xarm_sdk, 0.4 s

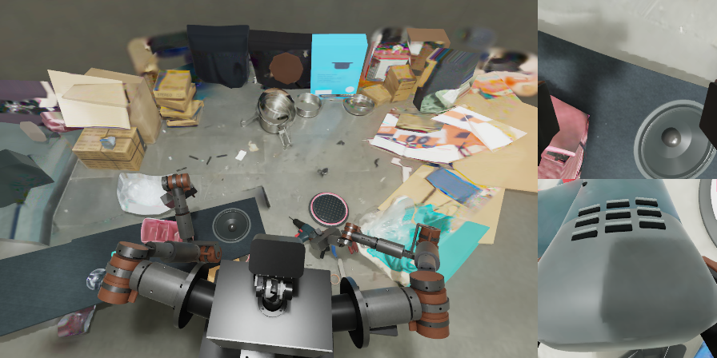R 447 -216 114, 43 34 -84, 64 -77 2, 62. L 468 455 357, 31 2 -95, 63 -76 19, 72. Camera -193 10 1540, 57 4 -82, 9 -100 2
right.set_servo_cartesian([446.6, -215.5, 113.9, 178.9, -33.2, 40.5])
right.set_gripper_position(726)
left.set_servo_cartesian([467.7, 454.9, 357.2, 168.9, -14.3, 42.3])
left.set_gripper_position(850)

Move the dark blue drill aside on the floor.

right.set_servo_cartesian([453.9, -208.6, 137.7, 179.3, -30.6, 40.1])
right.set_gripper_position(262)
left.set_servo_cartesian([467.7, 454.8, 357.3, 168.9, -14.3, 42.2])
